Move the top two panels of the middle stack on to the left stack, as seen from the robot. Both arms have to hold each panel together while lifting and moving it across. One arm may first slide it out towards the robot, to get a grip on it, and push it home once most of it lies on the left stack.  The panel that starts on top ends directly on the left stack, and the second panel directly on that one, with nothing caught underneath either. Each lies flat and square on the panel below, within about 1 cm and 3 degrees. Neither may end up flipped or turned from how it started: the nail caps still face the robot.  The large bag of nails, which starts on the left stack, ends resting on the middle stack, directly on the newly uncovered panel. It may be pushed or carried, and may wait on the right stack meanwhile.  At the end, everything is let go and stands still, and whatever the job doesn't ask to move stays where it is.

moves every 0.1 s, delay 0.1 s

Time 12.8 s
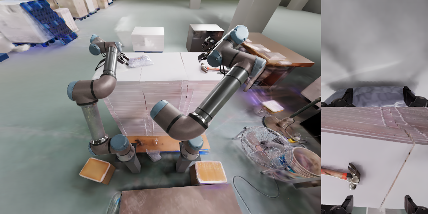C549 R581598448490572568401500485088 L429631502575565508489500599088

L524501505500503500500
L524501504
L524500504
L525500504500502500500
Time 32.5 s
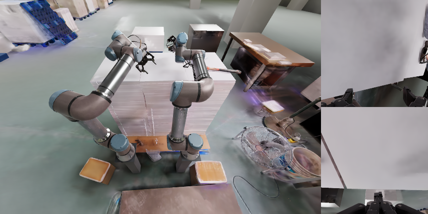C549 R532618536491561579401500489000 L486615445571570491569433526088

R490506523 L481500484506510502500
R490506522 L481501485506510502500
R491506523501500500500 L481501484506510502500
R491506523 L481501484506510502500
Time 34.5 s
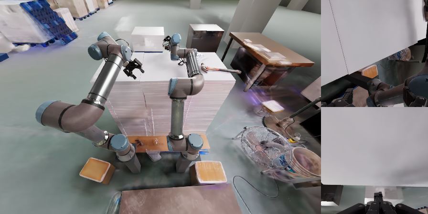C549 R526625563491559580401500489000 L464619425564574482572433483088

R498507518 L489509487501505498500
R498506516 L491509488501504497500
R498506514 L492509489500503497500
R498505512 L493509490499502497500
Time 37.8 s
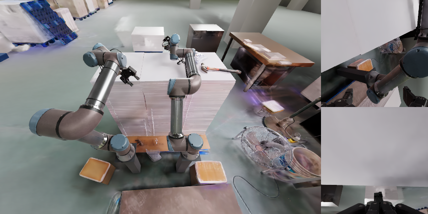C549 R525629572491560580401500489000 L458627416570567476564426478088

R501503500
R501507501498501500500
R502510502496501500500
R502513502495501499500
R502514502494501499500
R502514501494500499500
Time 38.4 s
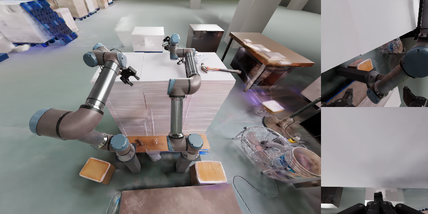C549 R525630572492561579401500490000 L458627416570567476564426478088

R501511498495500499500
R500508495496500500500
R500506493496500500500
R500504491496500500500
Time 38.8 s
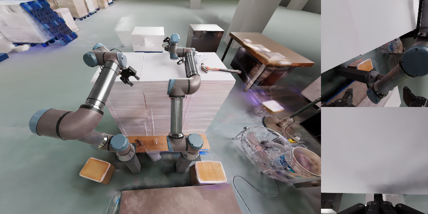C549 R526633572492565576401500490000 L458627416570567476564426478088

R500501490496500500500
R500500489496500500500
R500502489496500499500
R500503489496500499500
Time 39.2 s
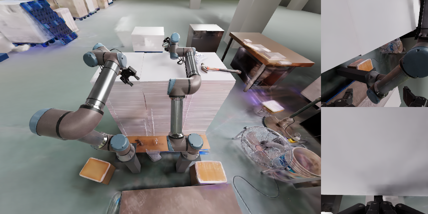C549 R526633569492567574401500490000 L458627416570567476564426478088

R500503489496500499500
R500503489496500499500
R499503489495500500500
R499504489495500500500
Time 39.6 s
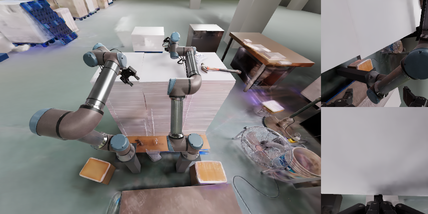C549 R526632567493569572401500490000 L458627416570567476564426478088

R499504489495500500500
R499504489495500500500
R499504489495500499500
R499504489495500499500
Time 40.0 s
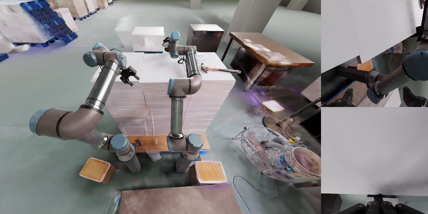C549 R526632564493571570401500490000 L458627416570567476564426478088

R499504489495500499500
R499504489495500499500
R499504489495500499500
R499504489495500500500
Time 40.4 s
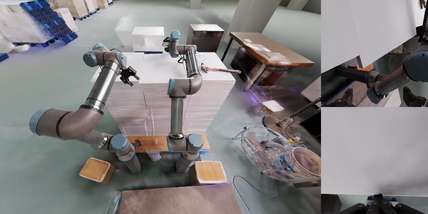C549 R526632562493573568400500490000 L458627416570567476564426478088

R499504489495500500500
R498504489495500500500
R498504488495500500500
R498504488495500500500
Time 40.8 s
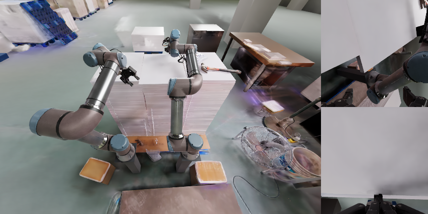C549 R526633559494576565400500490000 L458627416570567476564426478088

R498504488496499499500
R499504489496499499500
R499504487495499499500
R499504486495500499500
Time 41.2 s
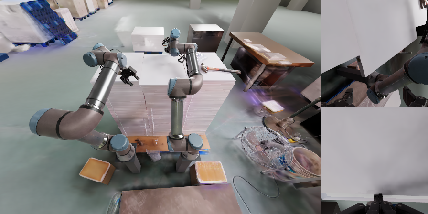C549 R526633557494577563401500490000 L458627416570567476564426478088

R499504484495500499500
R499504483495500500500
R499504483495500500500
R499504482495500500500
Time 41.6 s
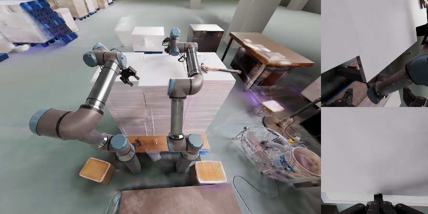C549 R526633553494579560401500490000 L458627416570567476564426478088

R499504482495500500500
R499504482495500499500
R499504482495500499500
R499504482495500499500
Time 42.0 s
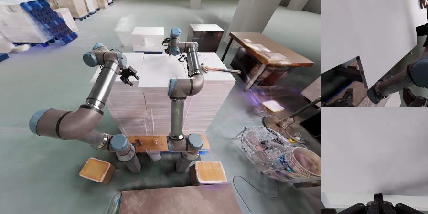C549 R526633549494581558401500490000 L458627416570567476564426478088

R499504480495500499500
R499503479495500500500
R499503477496500500500
R499503475496500500500
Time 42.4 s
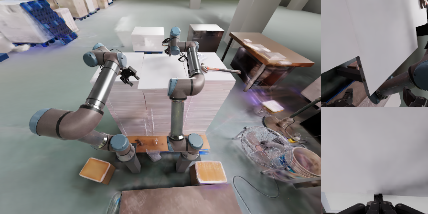C549 R526633545495583555401500490000 L458627416570567476564426478088

R499503475496500500500
R499503474496500500500
R499503474496500500500
R499503475497500500500
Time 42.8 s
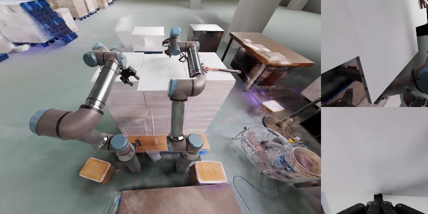C549 R526633539495585553400500490000 L458627416570567476564426478088

R499503475497500499500
R499503475497500499500
R499503474497500499500
R499503474496500500500
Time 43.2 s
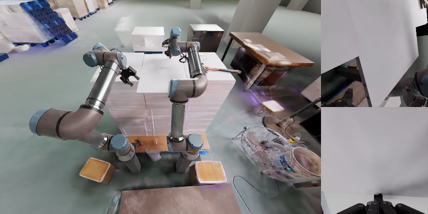C549 R525633533495586551400500490000 L458627416570567476564426478088

R499502474496500500500
R499502474496500500500
R499502474496500500500
R499502475497500500500
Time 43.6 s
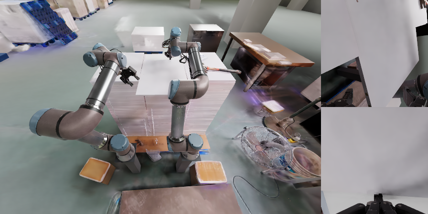C549 R525633527495587549400500490000 L458627416570567476564426478088

R499502475497500500500
R499502475497500500500
R499503478
R499503481
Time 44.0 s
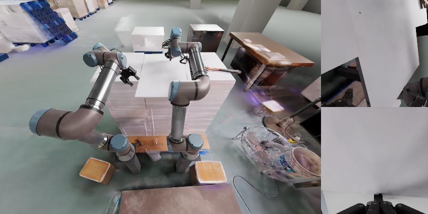C549 R525633521495588547400500490000 L458627416570567476564426478088

R499502484
R499502485
R499499487
R499495488
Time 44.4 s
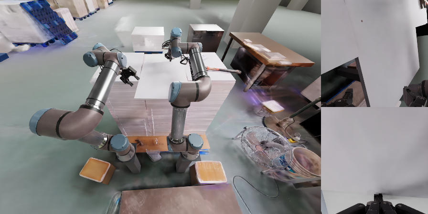C549 R525633517495589546400500490000 L458627416570567476564426478088

R499490490
R500485491
R500481491
R501480489499499501500
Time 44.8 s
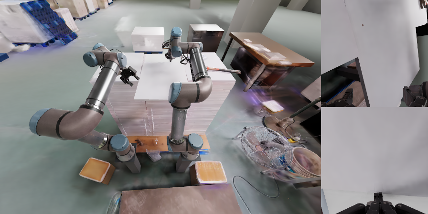C549 R525631514495589545400500490000 L458627416570567476564426478088

R503481486498498502500
R504484484497498503500
R506487482497498504500
R507490480496498505500
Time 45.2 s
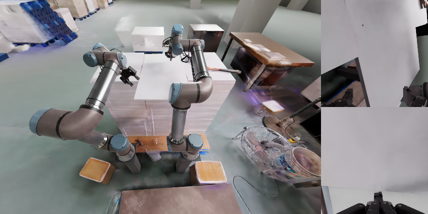C549 R526627511493590544401498489000 L458627416570567476564426478088

R508492479496497505500
R508493478496497505500
R508495477496497505500
R508496477495497505500
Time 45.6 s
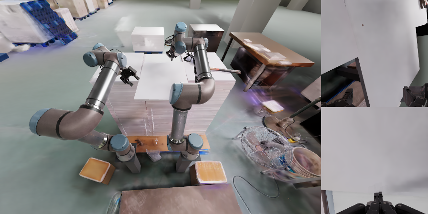C549 R527625506489590541401494487000 L458627416570567476564426478088

R508496477495497505500
R508496477495497505500
R508496477496498506500
R509496477496498506500
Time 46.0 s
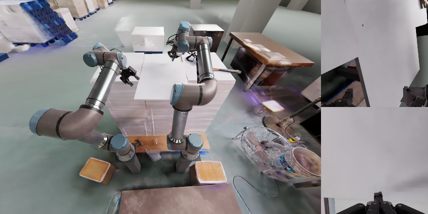C549 R529623501484591537402489485000 L458627416570567476564426478088

R509497477496498506500
R509497477496497505500
R509497477495497505500
R509497477495497505500
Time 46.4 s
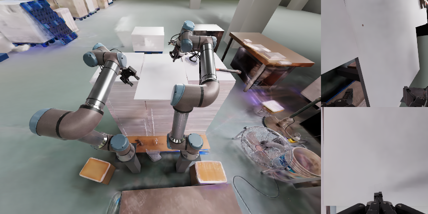C549 R531622495479592534403484483000 L458627416570567476564426478088

R509497477495497506500
R508497478495497506500
R508497477496497506540
R509498477496498505540
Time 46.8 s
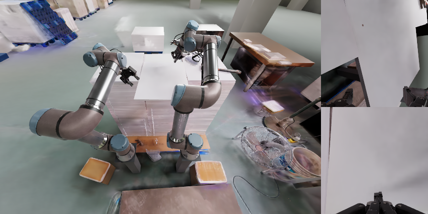C549 R533622490474592530404479482000 L458627416570567476564426478088

R509498477496498505540
R509498477496498505540
R509498477495497505540
R509498477495497506540
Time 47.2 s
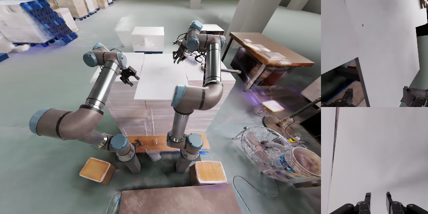C549 R535621484469591527405474481035 L458627416570567476564426478088

R509498477495497506540
R509498478496497506540
R509498478496497505534
R509498478496498505520
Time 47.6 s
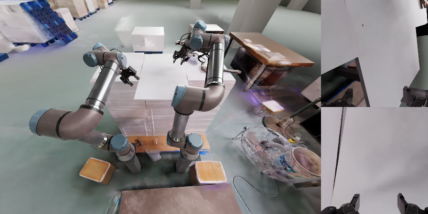C549 R537620478464591522407469479074 L458627416570567476564426478088

R510499477496498505508
R510499477495498506507
R510499477495497506500
R510499477495497506500
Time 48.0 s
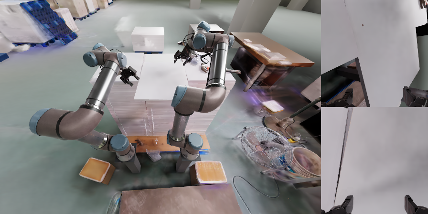C549 R539620473460590519409464479088 L458627416570567476564426478088

R509498477495497506500
R509498478496497505500
R509497478496498505500
R509497478496498505500
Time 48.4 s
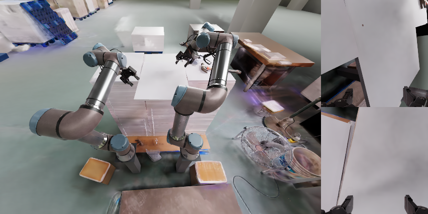C549 R541620467455588514412459478088 L458627416570567476564426478088

R509497477496498505500
R510497477496497506500
R510497477496497506500
R510497477496497506500
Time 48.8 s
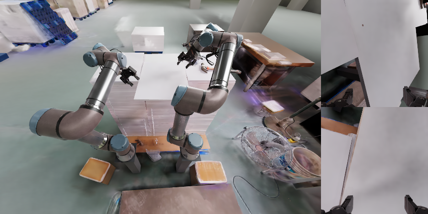C549 R543619462451587510414454478088 L458627416570567476564426478088

R510497477496497506500
R509497478496498505500
R509497478496498505500
R509497478496498505500
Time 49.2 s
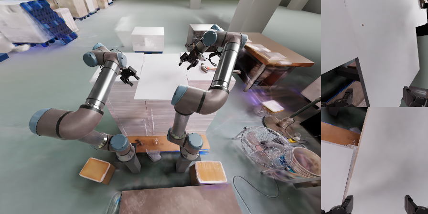C549 R545619456447585506417449477088 L458627416570567476564426478088

R509497477496497505500
R510497477496497505500
R510497477496497506500
R510497477496497506500
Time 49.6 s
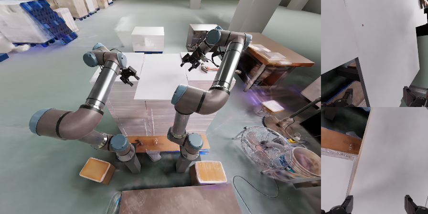C549 R548618451443582502420445477088 L458627416570567476564426478088

R510497477496497506500
R509497478496498505500
R509498478496498505500
R509499478495497505500
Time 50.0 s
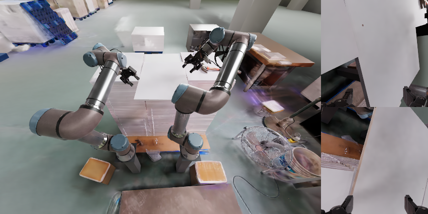C549 R550617445439579498423441477088 L458627416570567476564426478088

R509500477495497506500
R508501477495497506500
R509502477495497506500
R509502477495497506500
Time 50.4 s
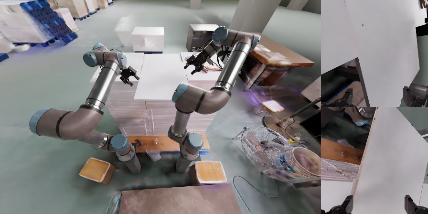C549 R552617440436577493426436478088 L458627416570567476564426478088

R508503476495497506500
R508502477496497506500
R506505478496497506500
R505507480496498505500
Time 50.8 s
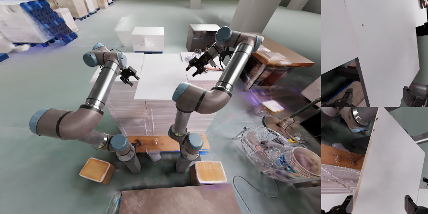C549 R553618434432573489430432479088 L458627416570567476564426478088

R504508481496498505500
R504509483496498505500
R503509484496498504500
R503509486496498504500
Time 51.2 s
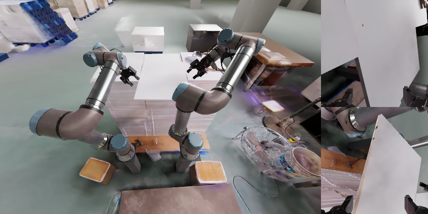C549 R554620429430570485433428479088 L458627416570567476564426478088

R502508487497498504500
R502507488497498503500
R502506489498498503500
R502506490498499503500
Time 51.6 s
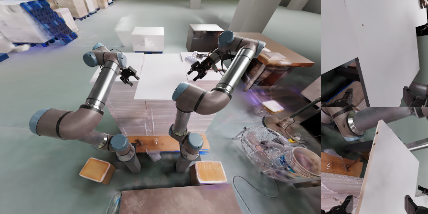C549 R555622426428567482436426480088 L458627416570567476564426478088

R502505491498499503500
R502505492498499502500
R501504493
R501504494498499502500
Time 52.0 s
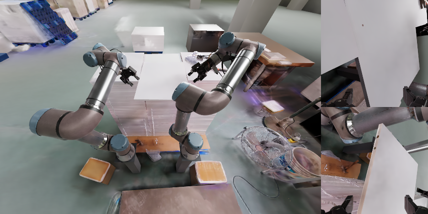C549 R555623424427565481438424481088 L458627416570567476564426478088

R501504495
R501503495
R501503496
R501502496
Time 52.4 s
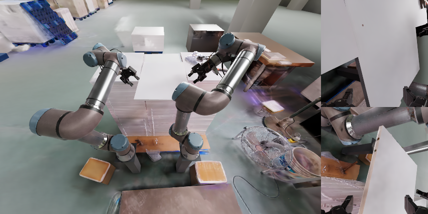C549 R555624423426564479439423481088 L458627416570567476564426478088

R501502496499499501500
R501502497
R501503497
R501503497499500502500
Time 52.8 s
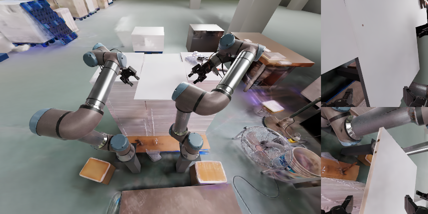C549 R555624422426564479439423481088 L458627416570567476564426478088

R501503497
R500503497
R500503497499499501500
R500503497
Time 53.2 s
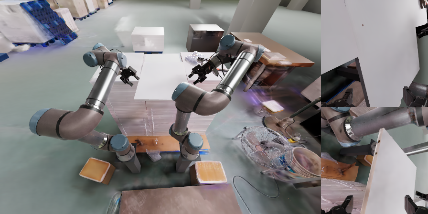C549 R555625421425563478440422482088 L458627416570567476564426478088

R500503497
R500502498
R500502498
hold
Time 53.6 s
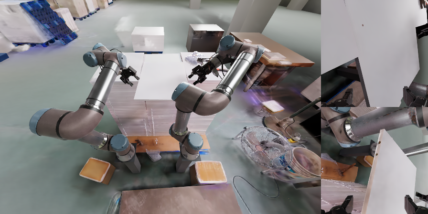C549 R555625420425562478441422482088 L458627416570567476564426478088

hold
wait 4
R497504500 L502506500
R494509500 L504511500
R490514500499500501500 L505517501
